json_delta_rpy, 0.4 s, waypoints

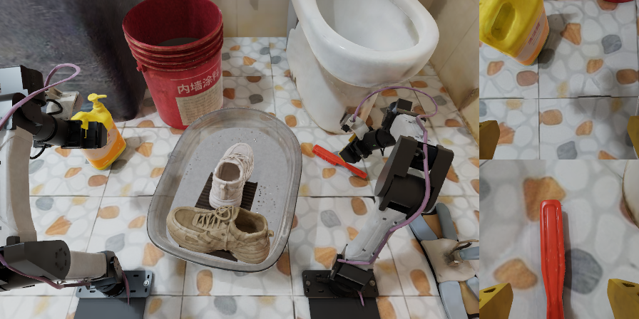R 405 -390 96, 38 43 -82, 77 -64 1, 66. L 277 355 306, 48 1 -87, 1 -100 0, 94. Camera -159 -40 856, 56 1 -83, 0 -100 -1

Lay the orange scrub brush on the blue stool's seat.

{"right": {"position": {"x": -1.5, "y": 4.8, "z": -1.9}, "rotation": {"roll": 1.7, "pitch": 0.8, "yaw": 0.8}}}
